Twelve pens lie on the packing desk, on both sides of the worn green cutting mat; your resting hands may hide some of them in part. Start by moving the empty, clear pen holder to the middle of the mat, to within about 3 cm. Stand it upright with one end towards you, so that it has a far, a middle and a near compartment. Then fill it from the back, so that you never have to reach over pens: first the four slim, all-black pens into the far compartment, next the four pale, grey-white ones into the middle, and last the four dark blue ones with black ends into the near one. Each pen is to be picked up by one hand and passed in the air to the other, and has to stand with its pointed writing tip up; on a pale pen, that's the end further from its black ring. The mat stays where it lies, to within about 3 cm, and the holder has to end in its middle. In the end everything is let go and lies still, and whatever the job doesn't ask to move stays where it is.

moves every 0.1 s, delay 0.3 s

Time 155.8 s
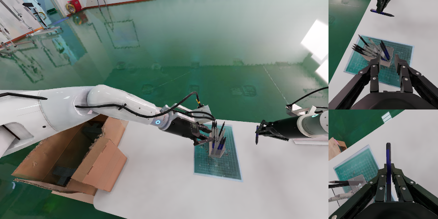C549 R596644333497591542575529441010e598532238 L537621317573568510508507401031e416538280

R468481497496505510491 L488489499506505496500
R478487498498503507491e499498501 L492494498503503497500
R480489496498503507491 L492494498503503497500
R474487493496505509491 L491491498505505496500
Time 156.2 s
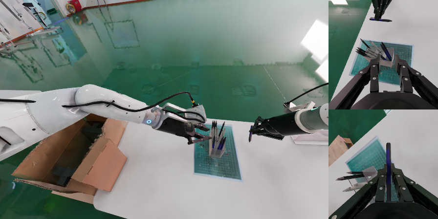C549 R586639332490592538567535435010e597529239 L533617317576564510501513401031e410540277

R468484494496506510491 L488491499506504496500
R479488498498503506491 L492494499503502498500
R479490496497502507491 L493494498504502497500
R472487495496504509491 L492491499506504496500
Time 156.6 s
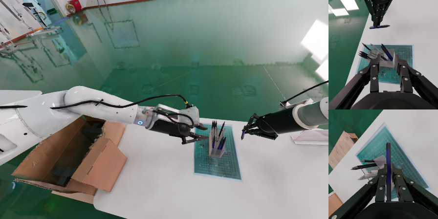C549 R576633330481592535558539429010e596528240 L530613316580560509495521402031e406543274

R465484495496505511491 L489492499506504496500
R478489496498502507491 L493495500504502497500
R479491495497502506491 L493496499503502497500
R472489494495504509491 L493493498505503496500
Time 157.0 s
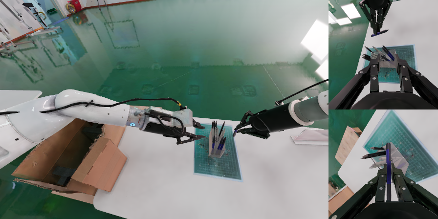C549 R565628329472590532549542424010e595526241 L527610315583555509491529405031e401545271

R464486494495504511491 L491493498506503495500
R478492496497503507491 L493497498504502497500
R478494494497502507491 L493497499503501497500
R473493493496503509491 L493494499505502496500
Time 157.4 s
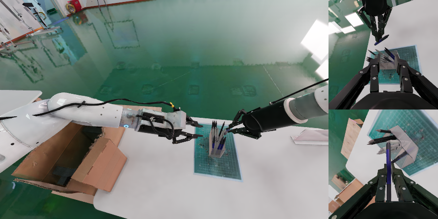C549 R554624327462588529540544419010e594526242 L525607314586550509488537408031e398548267

R472492493495504509491 L492496498504501496500
R479495495496503506491 L494497499503501497500
R483496496497502505491 L496498499503501498500
R485497496497501505491 L496498499503501498500
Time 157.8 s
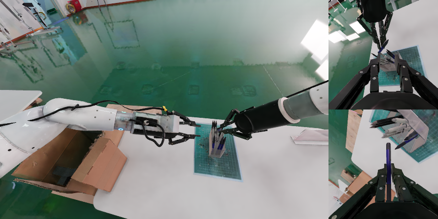C549 R544621325453584526531543415010e593526243 L523605314589545510487545411031e396551264

R487498496498501504491 L496499499502500498500
R489498497498501503491 L497499500501500498500
R492498498499501503491 L497499500
R493498498499501503491 L498499500501500499500
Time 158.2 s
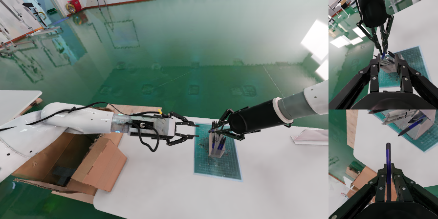C549 R537619323448582524525542413010e592527243 L521604313590542510487549414031e394553262

R494499498499501503491 L498499499502500499500
R494498499498501502491 L497499499501500498500
R494499498498501502491 L498499500
R495499498
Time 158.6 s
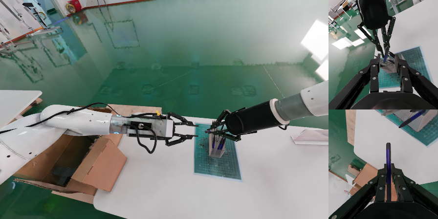C549 R534618322445580524522541412010e592528243 L521603313591540510487551415031e394554261

hold
hold
hold
hold
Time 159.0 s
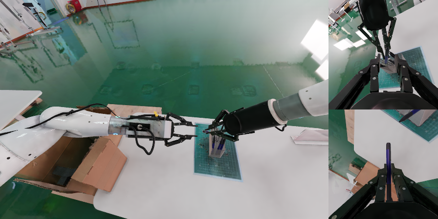C549 R532618322443579523520540411010e592529244 L520603313592539511488552415031e393555260

L507504501
L515508503501500501500
L519510503
L520507502
L514504501500500500489
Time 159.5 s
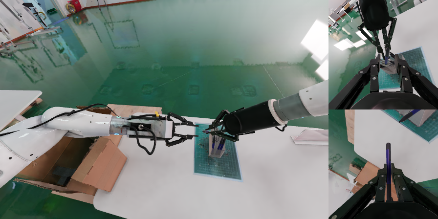C549 R532618322443579523520540411010e592529244 L522604313592539511488552415031e394556260

L508503501500500500489
L504501502500500500472
L502501502500500500477
L501500501501500500489
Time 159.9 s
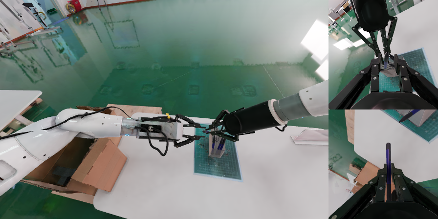C549 R532618322443579523520540411010e592529244 L528607313591539511488552415025e398558263

L500500500500500500491
R500500501500500500523 L500500500500500500491
R500500500500500500523 L500500500500500500491
R507497500501500500518
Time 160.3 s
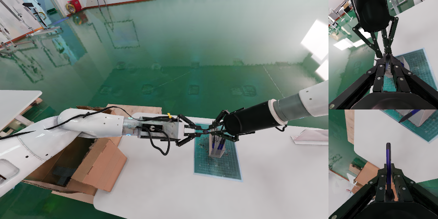C549 R532618322443579523520540411010e592529244 L529607314592539511488552415009e399558263

R514494500501500499505
R519491499 L503501501497499502491
R518489497501501499500 L506502502493498503491
R517487496 L511500504491496504491
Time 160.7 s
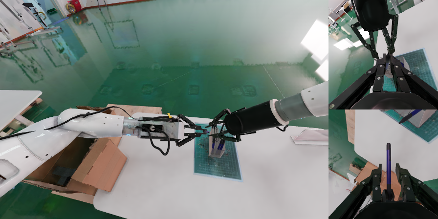C549 R534617322443579523520541411031e593528243 L529607314592539511488552415009e399558263

R518486496 L513502504488495505491
R518485494 L516501504488494505491
R517483493 L517502506487493506491
R516482492501500499500 L519503506487492507491
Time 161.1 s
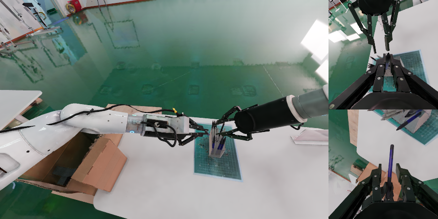C549 R541613321444579525519541411031e596526241 L531609314589545510490539409009e401554267

R516482492e512489487 L520503507488491507491
R517484491 L521503506489491506491
R516484491501500499500 L522504507489490507491
R514483491 L522504509490489507491
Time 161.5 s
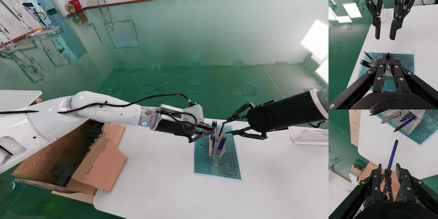C549 R547606318445580525519542411031e598522238 L538611317583555509500517401009e409545275

R513484492 L521503510492489506491e533475514
R509491494 L513502507496493504491
R507493495501500499500e505493492 L511502506498494504491
R507493495e506492491 L510503507497492504491
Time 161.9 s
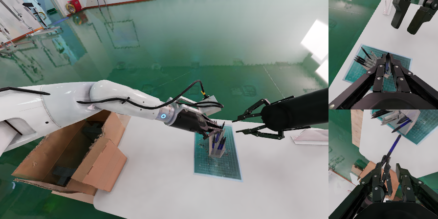C549 R553599315446580526520543412031e601518234 L546614320576564512516499401009e420535282

R507492497 L513501504498494504491
R505494497 L509501503499496503491
R504495497 L508500504500496502491e514493502
R504495497 L506501505499495502491
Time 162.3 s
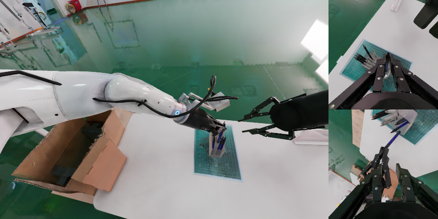C549 R556596313446580527520543412031e602515232 L550616322570570516529494404009e429528285

R504495496 L507501503499496503491
R504495496e504493493 L507501504499495503491
R503496497e503494494 L506500503500496502491
R502498500 L504499501
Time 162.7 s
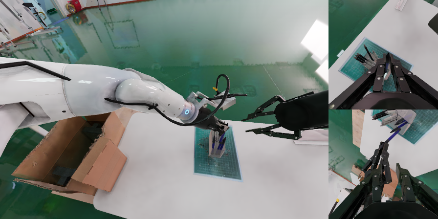C549 R558594312446580527520543412031e603514231 L552617323566572519536492407009e435524286

Re503498496
Re503498495
Re503499495
Re504499495
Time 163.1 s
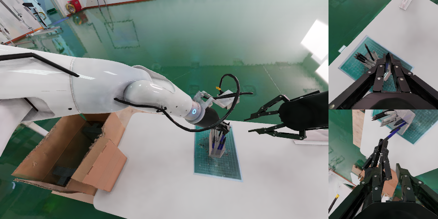C549 R559593311446580527520543412031e603513231 L554618324563574522541492409009e440521286

Re504499495
Re504499495
Re504499495
Re503499495 L496499502499500499491
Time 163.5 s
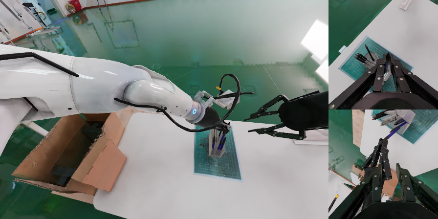C549 R559592311446580527520543412031e603513231 L554617324564574522541492409009e440521286

Re503498495 L493497503
Re503498495 L492513502
Re503498495 L495528498
Re503497495 L495539494
Re503497495 L497538494e498530500
Re503498495 L498533495e498529499
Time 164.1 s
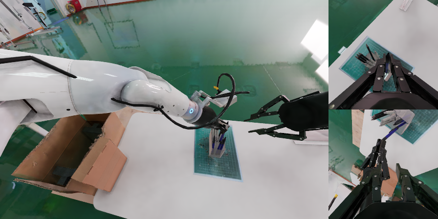C549 R559593311446580527520543412031e603513231 L553619325564573522541491409009e438523286

Re503498495 L497533496
Re503497495 L497534497
Re503497495 L498524496
Re503498495 L499517497
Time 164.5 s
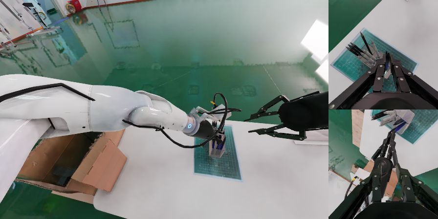C549 R559593311446580527520543412031e602512231 L552634323564574521540491409009e438533286

Re503498495 L500515500e497518497
Re503497495 L498515498e496517497
Re503497495 L497509498
Re503498495 L497504502500499499517
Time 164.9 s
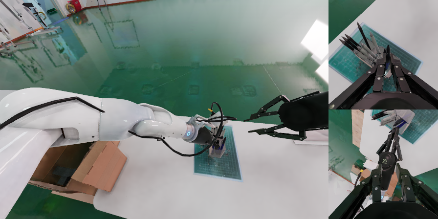C549 R559593311446580527520543412031e602512231 L551642322564573521540491409009e439539285

Re503498495 L498502501500499499517
Re503497495 L495497500499500501514
Re503497495 L493492498498501502500
Re503497495 L487482499497500502507
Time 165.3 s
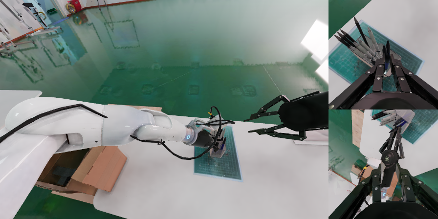C549 R559593311446580527520543412031e602511231 L551645321565573521540491409016e438543284

Re503497495 L482475498497501502507
Re503497495 L482469502498501501500
Re503498495 L484471504497500500500
Re503498495 L487475504e483494498
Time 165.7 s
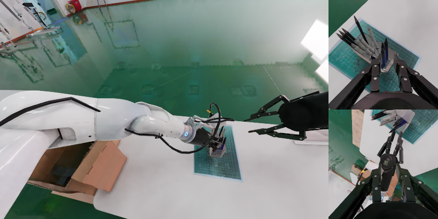C549 R559593311446580527520543412031e602511231 L548641319563575518539489408028e436539285

Re503497495 L490486504e488499498
Re503497495 L492489503499500499500
Re503497495 L492489502
Re503497495 L493488504
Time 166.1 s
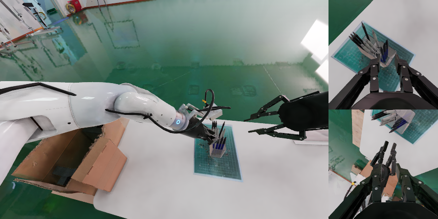C549 R559593311446580527520543412031e602510231 L543630320564576516538487408031e430534285

Re503497495 L494490504
Re503497495 L495492502499500500500
Re503497495 L495493502
Re503497495 L495494503
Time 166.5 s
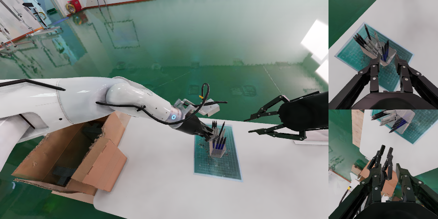C549 R559593311446580527520543412031e602510231 L541625321564575515537486408031e427533284

Re503497495 L495493503499500499500
Re503497495 L496493503
Re503498495 L496497502
Re503498495 L498500500
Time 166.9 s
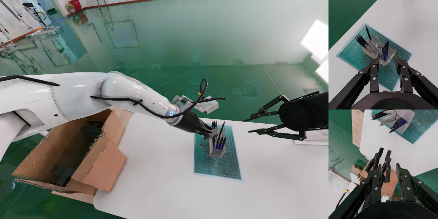C549 R559593311446580527520543412031e602510231 L540622321564575514536485408031e426531284

Re503498495
Re503498495
Re503498495
Re503498495
